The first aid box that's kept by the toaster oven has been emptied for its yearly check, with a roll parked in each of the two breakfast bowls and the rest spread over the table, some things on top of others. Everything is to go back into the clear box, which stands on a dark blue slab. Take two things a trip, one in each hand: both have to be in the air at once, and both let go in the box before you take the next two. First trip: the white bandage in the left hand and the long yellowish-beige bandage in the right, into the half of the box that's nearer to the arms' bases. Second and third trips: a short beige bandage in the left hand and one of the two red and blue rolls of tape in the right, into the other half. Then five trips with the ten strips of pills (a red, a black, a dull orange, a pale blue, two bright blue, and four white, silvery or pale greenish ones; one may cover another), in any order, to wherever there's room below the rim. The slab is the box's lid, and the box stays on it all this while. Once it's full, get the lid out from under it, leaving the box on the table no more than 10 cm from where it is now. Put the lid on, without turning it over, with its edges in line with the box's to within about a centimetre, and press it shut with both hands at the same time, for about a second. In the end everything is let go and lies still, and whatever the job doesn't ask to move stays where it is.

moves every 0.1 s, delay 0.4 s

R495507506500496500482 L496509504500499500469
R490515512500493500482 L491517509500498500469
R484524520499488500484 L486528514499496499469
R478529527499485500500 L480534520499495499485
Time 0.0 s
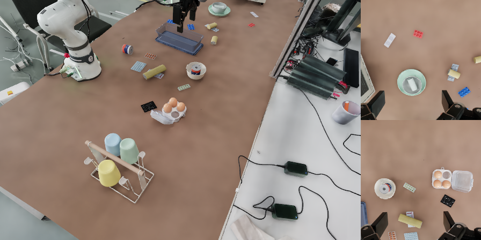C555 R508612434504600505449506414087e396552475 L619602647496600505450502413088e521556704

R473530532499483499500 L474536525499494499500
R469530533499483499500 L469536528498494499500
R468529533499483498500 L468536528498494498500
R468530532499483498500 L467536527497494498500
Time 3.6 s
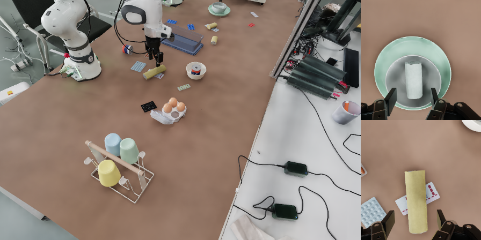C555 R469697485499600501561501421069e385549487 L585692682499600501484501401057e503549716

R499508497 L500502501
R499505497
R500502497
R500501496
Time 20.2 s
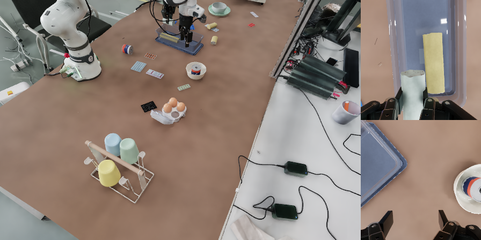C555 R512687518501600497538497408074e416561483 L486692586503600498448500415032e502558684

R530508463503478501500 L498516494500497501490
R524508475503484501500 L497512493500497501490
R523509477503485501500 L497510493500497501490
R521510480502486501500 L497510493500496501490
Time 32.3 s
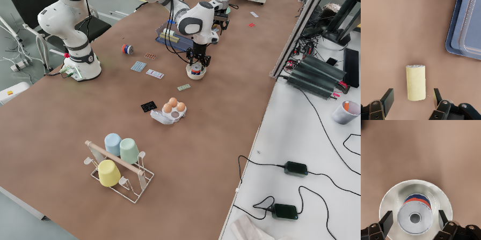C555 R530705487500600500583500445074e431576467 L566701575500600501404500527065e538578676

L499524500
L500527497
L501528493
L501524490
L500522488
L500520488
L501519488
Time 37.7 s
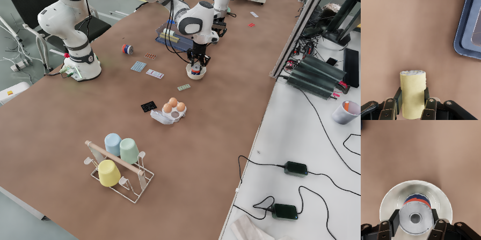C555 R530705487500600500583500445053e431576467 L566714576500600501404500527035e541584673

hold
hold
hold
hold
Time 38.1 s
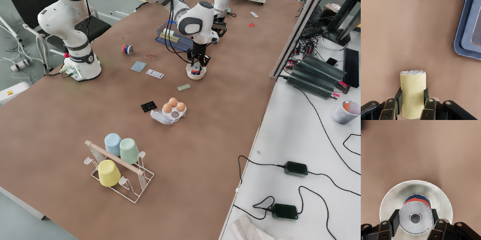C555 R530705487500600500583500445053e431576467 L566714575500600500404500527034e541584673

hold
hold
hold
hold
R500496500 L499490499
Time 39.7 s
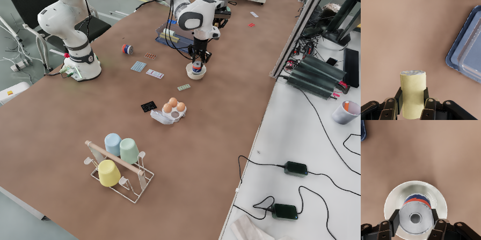C555 R531697488501600501582499442053e428573468 L562694572499600499400499495034e533574676

R492469513499496501490 L456488502502471499490
R490471516499496501490 L457491502501471499490
R488475518499496502490 L458492501501471499490
R486478520499496502490 L459493501501471498490
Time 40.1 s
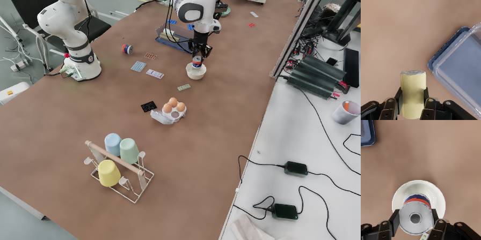C555 R531689490501600501582499443053e425569470 L548687571499600499405498468034e526569677

R485482521498496502490 L460493499500471498490
R484485523498496501490 L459493498500471498490
R484488524498497501490 L460495497499472498490
R483489524498497501490 L460498496499472498490
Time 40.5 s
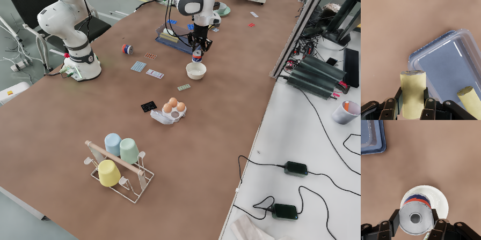C555 R530684496501600502584500445053e423567472 L533687570498600501418499443034e520567676

R484490523498498501490 L465507496499476498490
R485490523498498501490 L469516497499480499490
R486490521 L482526498499487499490
R487490518 L493532498499492499490
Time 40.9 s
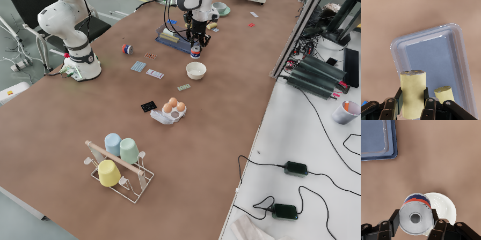C555 R528683502501600502585500448053e422566473 L520687569499600501434500425034e515566675

R489489513 L501532496499495499490
R490489510498499500490 L506530496499497499490
R491489507 L508526496
R492489506 L508521496
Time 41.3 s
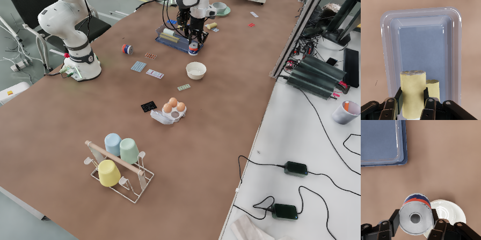C555 R525683510500600502586501449053e422566476 L510692569499600501448500415034e512566673

R492490505 L508517496499499497490
R493490505 L507513496499499497490
R493490505 L507511496499499497490
R493490505 L507510497499500496490
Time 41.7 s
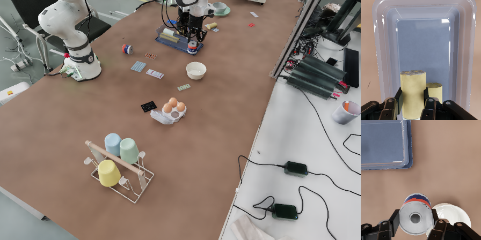C555 R524683513500600502586501450053e422566477 L509700570497600501450499413034e513569670

R493489505 L508511497499500496490
R493489505497499499490 L508511498499500496490
R493489504 L507509497499499497490
R493490502 L507507496499499497490
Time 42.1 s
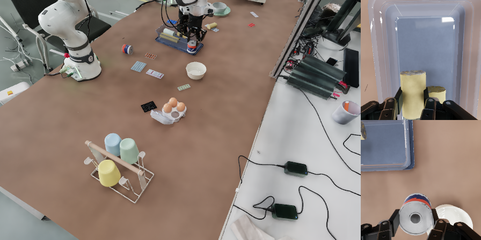C555 R523683514499600502586502450053e422565477 L510704571497600501450499413034e514570669

R494490500 L506505495499499497490
R495490499 L506503495499499497490
R496490498 L506503494499499497490
R496490499 L506503494499500497490
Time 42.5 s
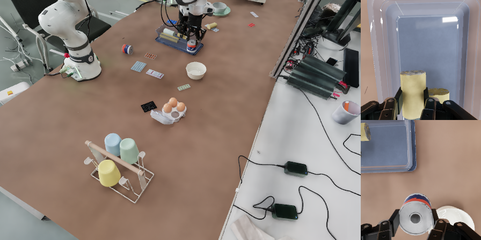C555 R523683516499600502587501450053e422565478 L510706572497600501450500413034e514571668

R496491499 L505503495
R496493499 L503502496
R497496499 L502501496
R498499498 L501500496
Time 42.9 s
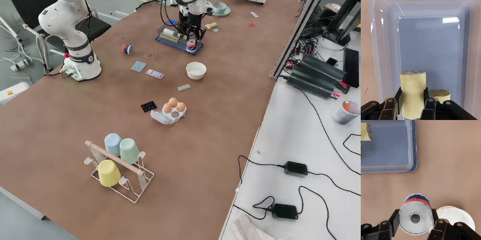C555 R522682516500600501587501450053e421565478 L511706572498600501451500413034e514571668

R500501498 L501499496
R501502499 L501499497
R502502499
R502502500
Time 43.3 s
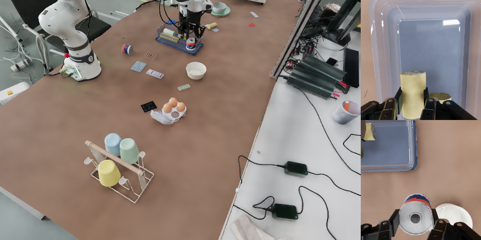C555 R521679516501600499587499451053e419563479 L511707571500600500450500413034e514571667

R502502500
R502502500
R502502500
R502502500
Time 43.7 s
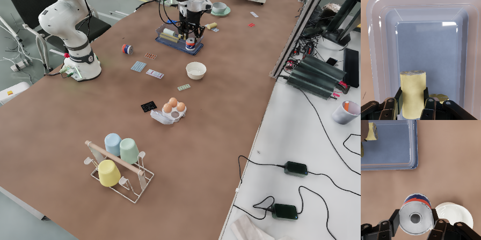C555 R521680516500600499587499451053e419563479 L512707570500600500450500413034e514572667

R502502500
R503502500
R503501500
R503501500
R503500500
R503499500
R503499500
R502499499
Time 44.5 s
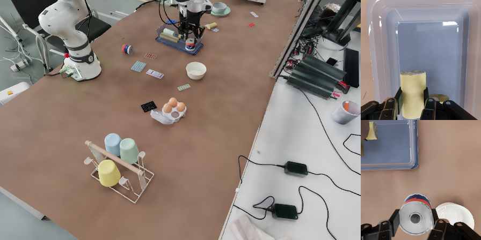C555 R521680516500600499587500451053e419563479 L512707570500600500450500413034e515572667

hold
hold
hold
hold
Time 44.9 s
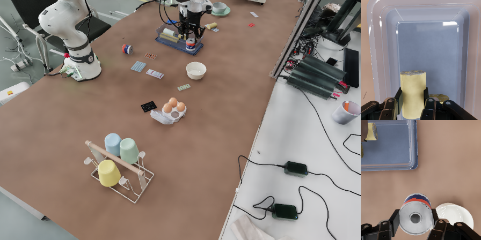C555 R521680516500600500587500450053e419563479 L512707570500600500450500413034e515572667

L499500500500500500514
L499500500500500500510
L499500500500500500510
L500500500500500500506
L498490497
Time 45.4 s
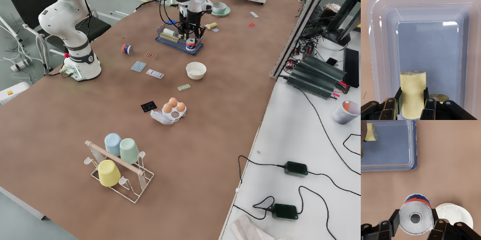C555 R521680516500600500587500450053e419564479 L512707570500600500450500413034e515572667

L497480494
L496467493500499500522
L495456495500498500522
L503454506500491500522
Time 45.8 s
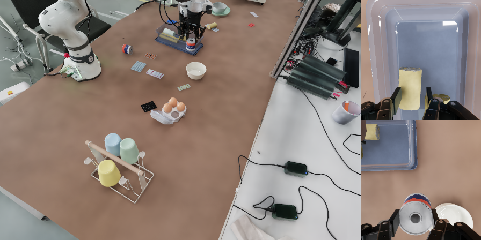C555 R522680516500600500587500450053e419564479 L512707570500600500450500413043e514572667

L510455517500484501509
L519467529499479502500
L526478537499477502500
R498500510 L531489545500476502500
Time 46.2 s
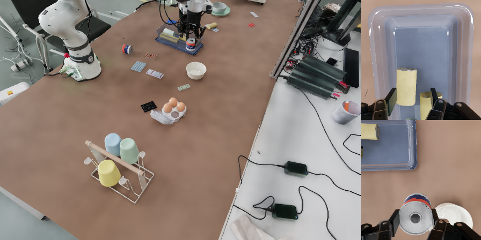C555 R522680516500600500587499450053e419564479 L512700567501600501450501413061e513570668

R496500519 L531495547500475502500
R493500532 L530497546499475502500
R491500543 L529498544498475502500
R489500549 L529497543497476502500
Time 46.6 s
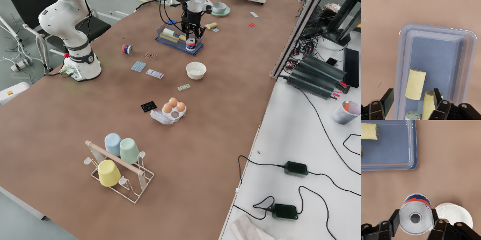C555 R521680516500600499587499450053e419564479 L519690572502600501468502405065e512565675

R490500550 L529497543497476502500
R491499549 L529496542497475501500
R492499547 L528496542497475501500
R493501547 L528496541497475501500
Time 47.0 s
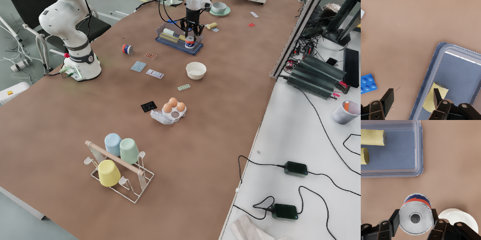C555 R520680523500600500587500451053e420564481 L529690582502600503488503401065e512561680

R493502547 L528496541496475501500
R493507547 L528496541496475501500
R493511546 L528496541496475501500
R495522538 L528496541497475501500
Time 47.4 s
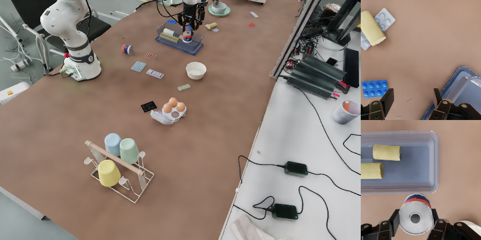C555 R516680537501600499587499452053e421564485 L540690592501600503510503401065e512558686

R496531531 L528496540497475501500
R499539520 L528497539497476501500
R502545513 L527499538496476500500
R500540509 L523506535496482500500
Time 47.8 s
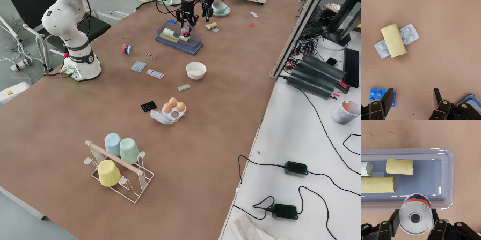C555 R514682550501600499588499452053e424567489 L550690602501600503532503405065e512556690

R498532508 L518511530496488500500
R495523508 L512513525496493501500
R494515507 L506515518497496501500
R493510506 L503516512497497501500
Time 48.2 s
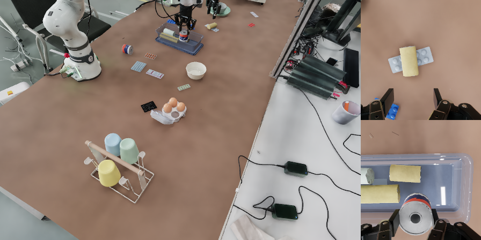C555 R512693554499600498588500452053e428571490 L561690612501600503551503414065e512555694

R493508505 L501516508497498501500
R493507504 L501516505497499501500
R494506504 L502515504497499501500
R495505503 L502515504497499501500
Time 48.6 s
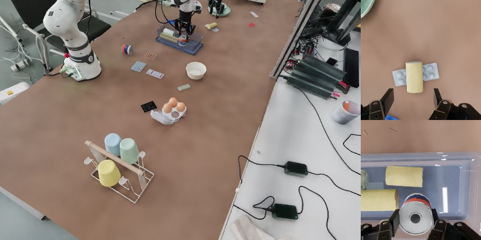C555 R511700556498600499587501451053e432575491 L566694619501600503557502418065e514555695

R496503503 L502515504497499501500
R497503503 L502515504
R497502503 L502514504
R497502503 L501511504
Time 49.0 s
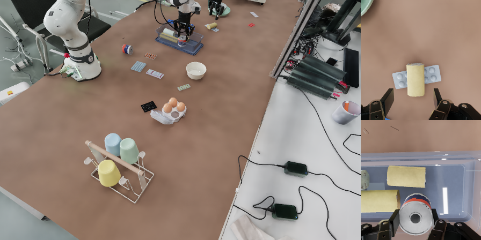C555 R510702556499600499587501451053e432575491 L566697619500600503558502418065e515556694

R497502502 L501508504
R497500500 L502506504
R498498499 L502505504
R499497498 L502505504
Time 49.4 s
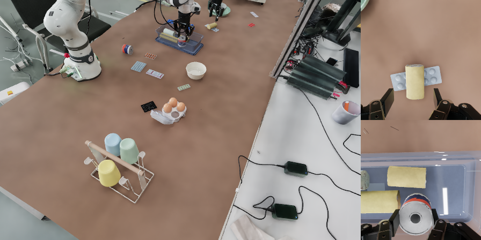C555 R510702556499600500587501451053e432575491 L566699619500600502558502418065e516557693

R500496497 L501504505
R500496497 L499503503
R499497498 L498501501
R499498499 L498500499
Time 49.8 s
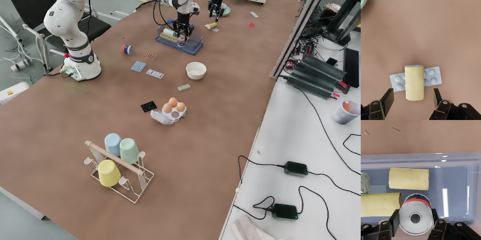C555 R509703557500600500587500451053e432575492 L566700619500600502558501419065e516557693

L498499499
L499499499
hold
hold
